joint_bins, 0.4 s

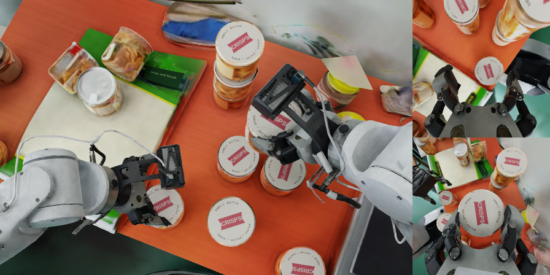R joints -31 -48 41 -110 -23 -6 67, 459 -55 290, 37 60 -71, 86 -52 1, 88. L joints 73 -45 -57 -118 45 -26 -61, 336 116 129, 22 -52 -83, -93 -38 -1, 108. Camera 230 9 936, 27 5 -96, 20 -98 0

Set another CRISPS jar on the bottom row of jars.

92 138 114 134 96 117 84 101 140 131 121 119 131 130 129 232
